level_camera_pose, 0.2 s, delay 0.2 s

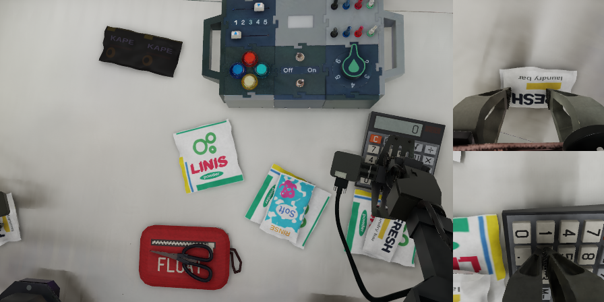R 212 832 31, 3 99 10, 23 -11 97, 0. L -631 825 -55, 0 100 2, 26 2 -96, 47. Camera 860, -13 99 10, 99 13 0
R553708258503599510523489597000 L342706236500600502526502404047

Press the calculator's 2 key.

R555704262506598517523482596000 L343708235501600499527499404046
